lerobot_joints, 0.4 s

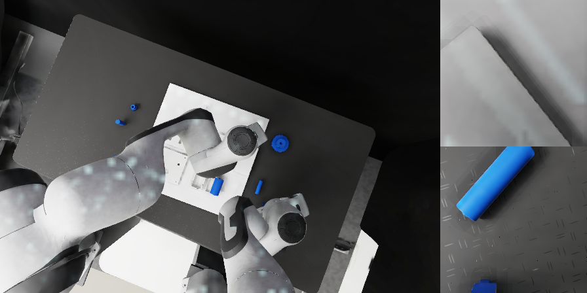R joints 9 15 -18 -159 24 173 -28, 352 -350 40, -1 -3 -100, 66 -75 1, 42. L joints -29 42 -12 -103 12 143 -53, 497 -166 51, -2 -1 -100, 78 -62 -1, 38. Camera 448 -132 910, 4 2 -100, 35 -94 0
{"right_j1.pos": 9.0, "right_j2.pos": 15.2, "right_j3.pos": -17.9, "right_j4.pos": -159.1, "right_j5.pos": 23.8, "right_j6.pos": 172.8, "right_j7.pos": -27.8, "right_grip.pos": 54, "left_j1.pos": -28.7, "left_j2.pos": 41.5, "left_j3.pos": -12.0, "left_j4.pos": -102.9, "left_j5.pos": 11.7, "left_j6.pos": 142.8, "left_j7.pos": -53.4, "left_grip.pos": 48}

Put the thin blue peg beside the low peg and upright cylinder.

{"right_j1.pos": 16.6, "right_j2.pos": 6.3, "right_j3.pos": -26.8, "right_j4.pos": -163.5, "right_j5.pos": 14.3, "right_j6.pos": 168.7, "right_j7.pos": -19.4, "right_grip.pos": 55, "left_j1.pos": -29.5, "left_j2.pos": 44.3, "left_j3.pos": -11.2, "left_j4.pos": -100.4, "left_j5.pos": 13.0, "left_j6.pos": 143.5, "left_j7.pos": -52.8, "left_grip.pos": 48}
